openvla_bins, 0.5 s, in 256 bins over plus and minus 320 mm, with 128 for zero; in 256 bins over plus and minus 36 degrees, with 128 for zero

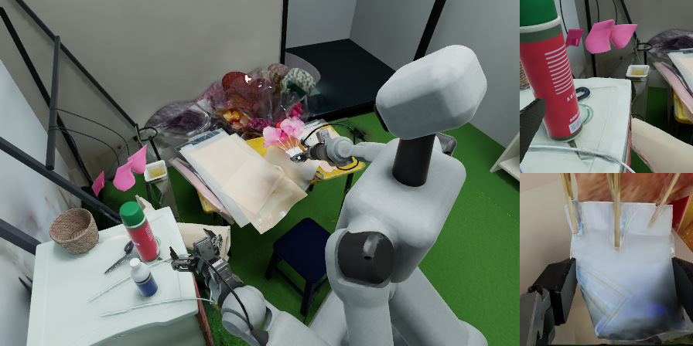R 165 -73 1407, -39 6 92, 84 -39 38, 63. L -208 185 908, -59 -37 72, 80 -42 43, 100. Camera 1135, 0 -69 -73

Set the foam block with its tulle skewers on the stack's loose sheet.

104 139 125 128 109 107 56 128 128 128 128 128 128 255
